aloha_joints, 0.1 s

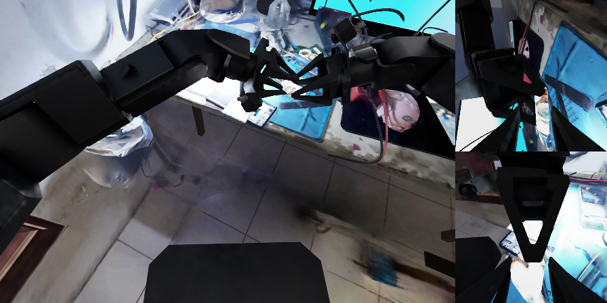R joints -52 47 58 -83 -64 56 22, 550 -128 71, 7 91 -41, 100 -8 0, 41. L joints 58 -18 -66 87 -45 -28 39, 554 -110 78, -7 -93 -37, 2 37 -93, 35. Torso joints 180. Base. Camera 219 23 374, 51 -1 -86, -2 -100 0
[1.005, -0.313, -1.144, 1.518, -0.789, -0.483, 0.682, 0.35, -0.910, 0.825, 1.020, -1.449, -1.117, 0.985, 0.387, 0.41, 0.180, 0.000, 0.000, 0.000]

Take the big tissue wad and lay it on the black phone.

[1.005, -0.302, -1.147, 1.508, -0.793, -0.482, 0.677, 0.35, -0.912, 0.825, 1.019, -1.449, -1.117, 0.985, 0.387, 0.38, 0.180, 0.000, 0.000, -0.001]
